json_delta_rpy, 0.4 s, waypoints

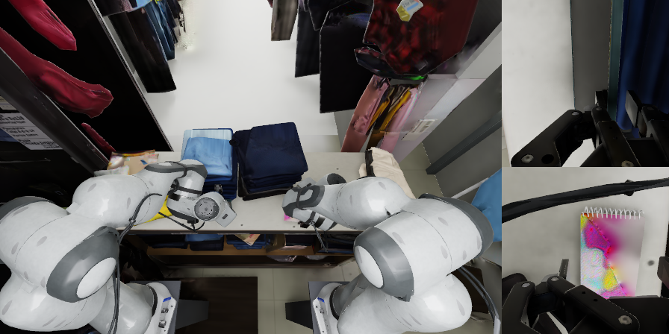R 341 -238 31, 2 17 -98, -99 15 1, 88. L 383 104 82, 43 1 -90, 90 1 43, 27. Camera -6 -32 1081, 48 1 -88, 0 -100 -1

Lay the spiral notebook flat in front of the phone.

{"right": {"position": {"x": 0.3, "y": 3.7, "z": -15.0}, "rotation": {"roll": -0.1, "pitch": -0.2, "yaw": 0.1}}, "left": {"position": {"x": 9.9, "y": -1.2, "z": 0.2}, "rotation": {"roll": 0.1, "pitch": -4.9, "yaw": -0.2}}}
